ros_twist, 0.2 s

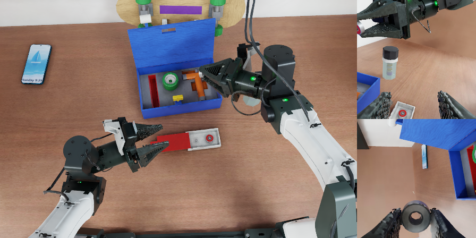R 403 -54 238, 47 83 -30, -9 -29 -95, 25. L 246 66 217, 33 -94 -1, -93 -33 15, 44. Camera 23 20 891, 37 0 -93, -3 -100 -1

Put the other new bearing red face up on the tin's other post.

right_twist: {linear: {x: -0.131, y: 0.054, z: -0.003}, angular: {x: 0.33, y: 0.16, z: 0.30}}
right_gripper: {position: 0.000}
left_twist: {linear: {x: 0.009, y: -0.028, z: 0.002}, angular: {x: -0.10, y: 0.01, z: -0.01}}
left_gripper: {position: 0.044}
